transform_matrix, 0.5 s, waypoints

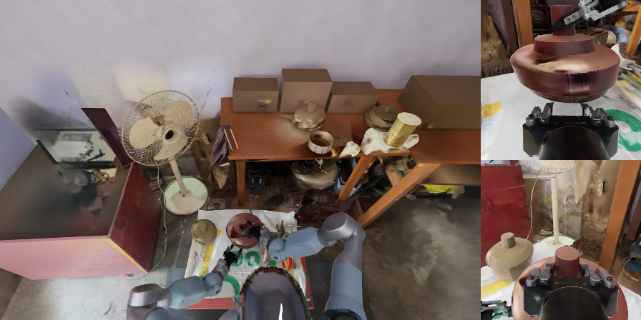R 580 19 158, 72 54 -44, 60 -80 1, 45. L 506 48 32, 78 -48 -40, -53 -85 -1, 44. Camera -41 58 1379, 68 -4 -74, -7 -100 -1
right matrix: 0.345 0.602 0.720 0.580 0.272 -0.798 0.537 0.019 0.898 0.011 -0.440 0.158; gripper: 0.045
left matrix: 0.336 -0.530 0.779 0.506 -0.216 -0.848 -0.484 0.048 0.917 -0.006 -0.399 0.032; gripper: 0.044

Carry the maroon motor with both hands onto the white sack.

right matrix: 0.332 0.623 0.708 0.574 0.269 -0.782 0.562 0.030 0.904 0.004 -0.427 0.141; gripper: 0.000
left matrix: 0.298 -0.520 0.801 0.521 -0.183 -0.854 -0.486 0.043 0.937 -0.002 -0.350 0.034
